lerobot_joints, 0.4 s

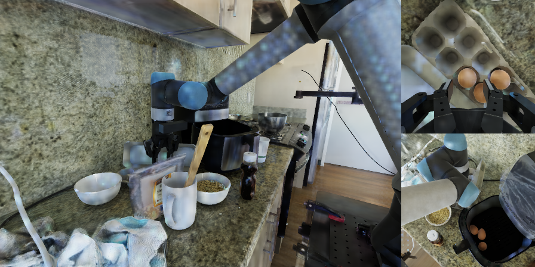R joints -187 -60 92 -126 -91 189, 676 54 88, 7 -2 -100, 27 96 0, 46. Camera 212 534 357, 52 -82 -25, -84 -54 1
{"j1.pos": -186.6, "j2.pos": -59.9, "j3.pos": 91.8, "j4.pos": -126.4, "j5.pos": -90.8, "j6.pos": 189.0, "grip.pos": 54}

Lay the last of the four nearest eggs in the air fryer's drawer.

{"j1.pos": -186.7, "j2.pos": -57.5, "j3.pos": 93.2, "j4.pos": -130.2, "j5.pos": -90.8, "j6.pos": 188.9, "grip.pos": 54}
